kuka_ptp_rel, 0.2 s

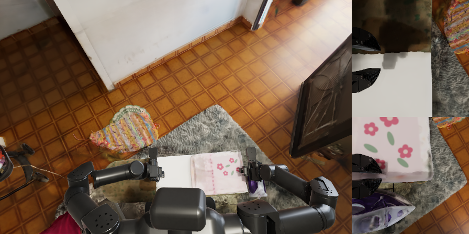R joints -31 -79 77 -104 -101 25 -28, 274 -402 50, 19 0 -98, -2 -100 -1, 10. L joints -53 46 -98 -109 131 13 66, 263 123 69, 0 -1 -100, 2 -100 1, 36. Camera 68 -5 1410, 40 0 -92, -5 -100 -2

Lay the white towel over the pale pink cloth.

R: GRIP(0.0)
L: PTP_REL {A1 0.58, A2 -0.82, A3 -0.57, A4 2.31, A5 -0.90, A6 0.27, A7 -1.60}
L: GRIP(36.3)
